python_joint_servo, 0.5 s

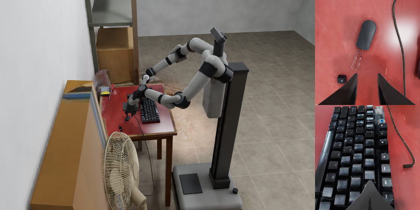R joints -25 56 -43 -75 20 -25 -66, 418 -214 46, -2 78 -63, 100 4 2, 0. L joints -40 8 -53 -78 -24 46 -59, 529 -44 70, 15 -24 -96, -99 -4 -14, 27. Camera 509 1584 1260, -8 -82 -56, -99 10 0
right.servo_j([-0.444, 0.971, -0.742, -1.304, 0.346, -0.442, -1.154])
right.gripper.move(0.000)
left.servo_j([-0.690, 0.142, -0.926, -1.366, -0.418, 0.808, -1.033])
left.gripper.move(0.027)

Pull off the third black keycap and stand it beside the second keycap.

right.servo_j([-0.437, 0.977, -0.761, -1.308, 0.330, -0.414, -1.133])
left.servo_j([-0.642, 0.162, -1.039, -1.560, -0.383, 1.004, -0.996])
